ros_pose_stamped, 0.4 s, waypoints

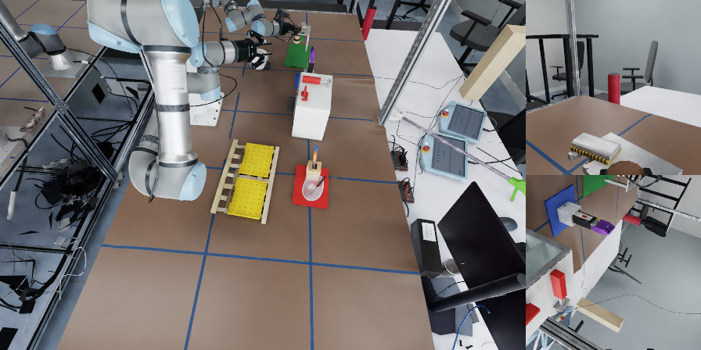R 375 -105 424, 77 60 -23, -8 45 89, 33. L 519 575 173, 75 60 -26, 63 -78 0, 34. Camera 422 -1125 1014, -3 57 -82, 100 8 1
right_pose: {position: {x: 0.3754, y: -0.1050, z: 0.4244}, orientation: {x: 0.190, y: 0.761, z: 0.487, w: 0.383}}
right_gripper: {position: 0.0328}
left_pose: {position: {x: 0.5192, y: 0.5745, z: 0.1733}, orientation: {x: -0.750, y: -0.262, z: -0.573, w: 0.203}}
left_gripper: {position: 0.0339}

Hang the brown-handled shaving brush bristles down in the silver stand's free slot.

right_gripper: {position: 0.0329}
left_pose: {position: {x: 0.5412, y: 0.5722, z: 0.1675}, orientation: {x: -0.750, y: -0.263, z: -0.572, w: 0.202}}
left_gripper: {position: 0.0003}
